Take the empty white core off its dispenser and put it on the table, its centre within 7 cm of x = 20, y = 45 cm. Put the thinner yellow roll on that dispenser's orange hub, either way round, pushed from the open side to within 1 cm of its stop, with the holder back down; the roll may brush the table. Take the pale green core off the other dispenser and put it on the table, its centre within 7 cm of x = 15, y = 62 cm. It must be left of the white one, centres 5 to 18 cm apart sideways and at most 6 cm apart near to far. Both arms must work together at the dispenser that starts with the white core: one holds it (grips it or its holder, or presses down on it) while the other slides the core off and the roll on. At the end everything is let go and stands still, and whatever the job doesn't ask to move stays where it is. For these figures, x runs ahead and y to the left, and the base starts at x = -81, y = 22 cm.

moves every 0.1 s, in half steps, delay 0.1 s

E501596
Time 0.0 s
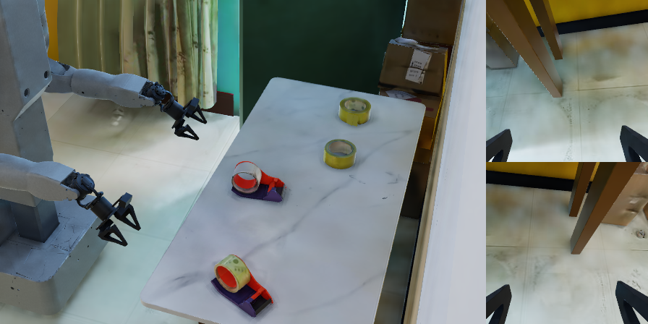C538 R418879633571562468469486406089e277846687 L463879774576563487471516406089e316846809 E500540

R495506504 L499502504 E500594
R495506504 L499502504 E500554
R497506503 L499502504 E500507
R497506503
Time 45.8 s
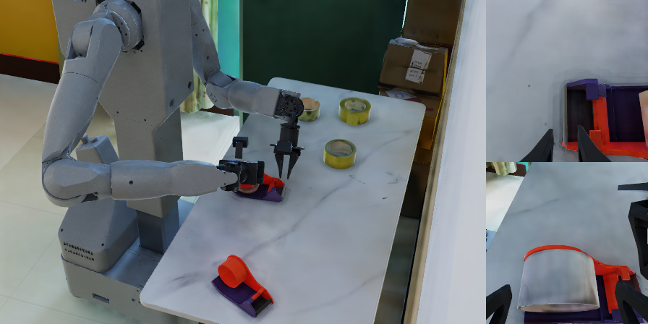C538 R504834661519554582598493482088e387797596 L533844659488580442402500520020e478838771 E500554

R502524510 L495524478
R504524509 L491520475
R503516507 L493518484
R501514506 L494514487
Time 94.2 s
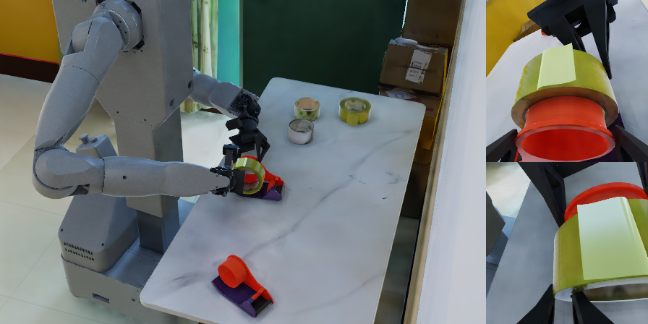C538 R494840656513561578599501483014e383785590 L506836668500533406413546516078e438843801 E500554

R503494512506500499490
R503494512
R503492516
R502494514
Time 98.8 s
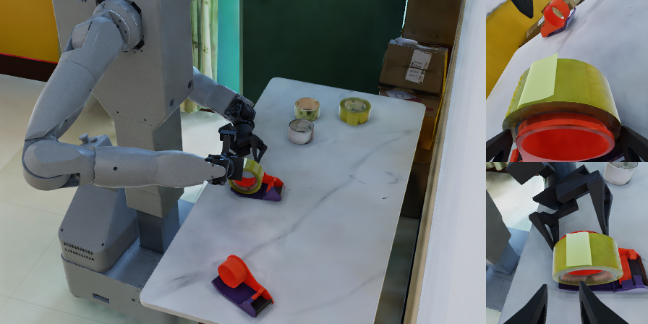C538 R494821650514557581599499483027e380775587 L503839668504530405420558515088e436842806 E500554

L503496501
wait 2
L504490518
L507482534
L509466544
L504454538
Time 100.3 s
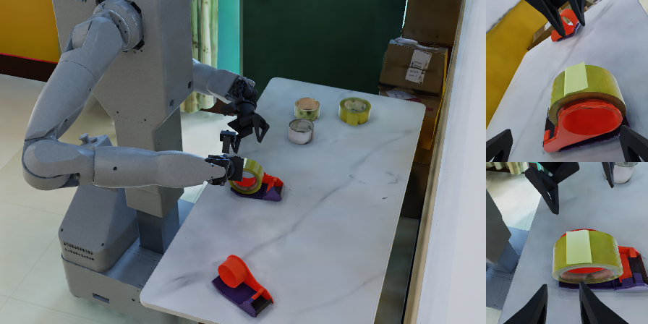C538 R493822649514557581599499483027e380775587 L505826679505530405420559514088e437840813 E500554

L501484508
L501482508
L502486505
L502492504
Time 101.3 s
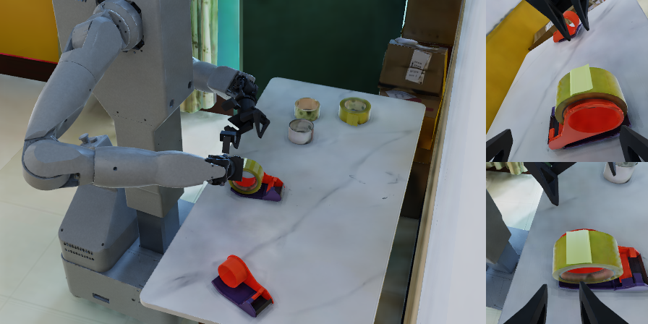C538 R493822649514557581599499483027e380775587 L505824681505530405420558515088e438840813 E500554

hold
hold
hold
hold
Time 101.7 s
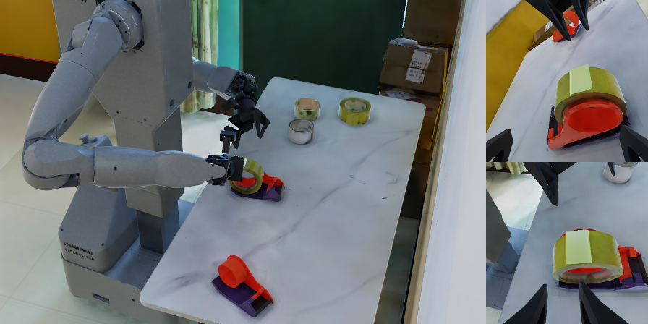C538 R493822649514557581599499483027e380775587 L505824681505530405420558515088e438840813 E500554

hold
hold
hold
hold
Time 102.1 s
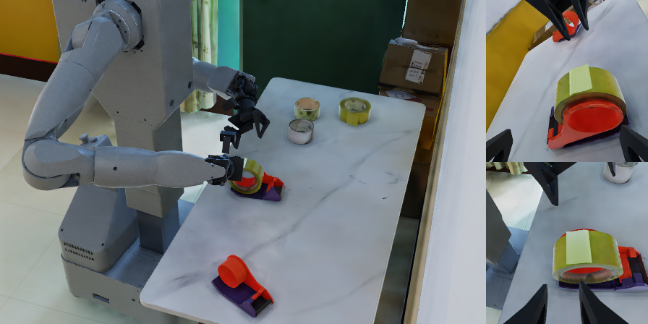C538 R493822649514557581599499483027e380775587 L505824681505530405420558515088e438840813 E500554

hold
hold
hold
hold
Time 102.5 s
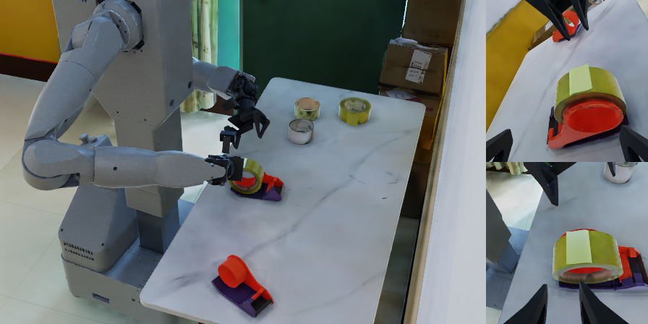C538 R493822649514557581599499483027e380775587 L505824681505530405420558515088e438840813 E500554

hold
hold
hold
hold
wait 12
done
